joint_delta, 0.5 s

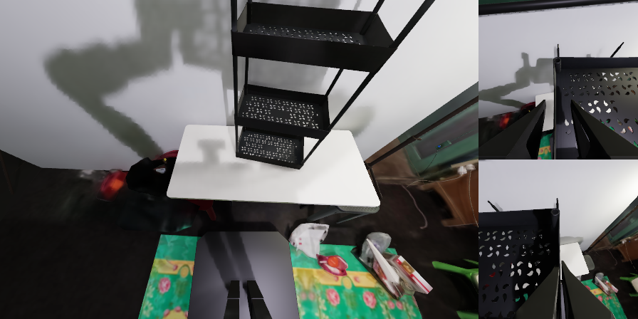R joints 7 137 -62 -119 -125 -75 68, 434 -254 831, 78 -17 -61, -22 -98 0, 3. L joints 142 -26 -85 106 107 71 -73, 501 65 852, 80 -18 -57, -23 -97 -2, 40. Torso joints 21. Base. Camera 218 26 685, 50 0 -87, 0 -100 0

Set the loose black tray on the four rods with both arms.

R500500500500500500500497 L500495490521540513543497 B500500500
